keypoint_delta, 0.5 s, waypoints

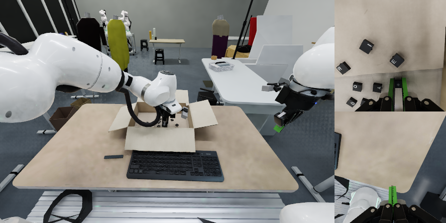R 452 361 366, 0 100 0, 94 0 34, 0. L -3 552 552, 0 100 0, -9 0 -100, 14. Camera 574, 1 61 79, 100 -2 0

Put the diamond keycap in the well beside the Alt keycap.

R500500500495500498504500501 L495412485501500514499500485
